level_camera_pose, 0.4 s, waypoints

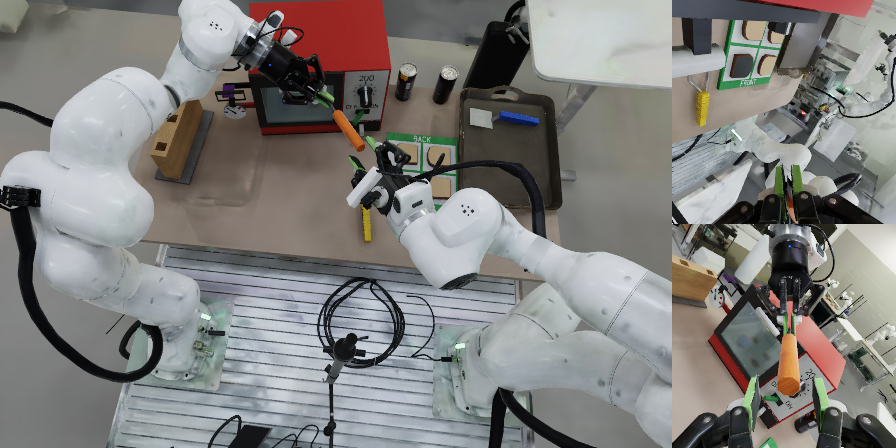R 72 829 517, -44 18 88, 58 -69 43, 50. L -5 853 664, 81 49 -33, 59 -70 40, 5. Camera 1170, 2 92 39, 100 -2 0
R518707379456518588558431543050 L499713416581549467559430540005

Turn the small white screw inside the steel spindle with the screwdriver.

R512710392455517588558431543050 L499713416581549467559430540000
